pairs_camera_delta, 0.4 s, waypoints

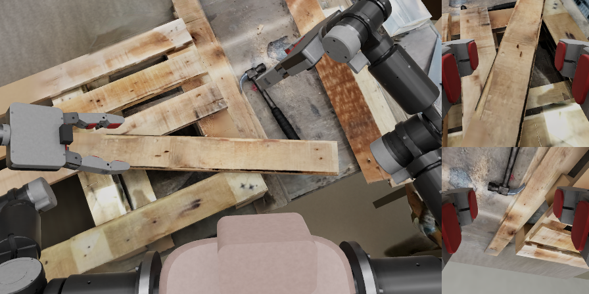R 154 -220 1101, -28 6 96, -68 70 -24, 106. L -255 -6 1026, 76 7 65, 16 94 -29, 106. Camera 1213, -1 -31 -95

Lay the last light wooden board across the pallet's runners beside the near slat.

R: position x=+0 y=+0 z=+0 grip=-1 | L: position x=+150 y=+3 z=+58 rotation rx=+0.0 ry=+3.6 rz=+10.1
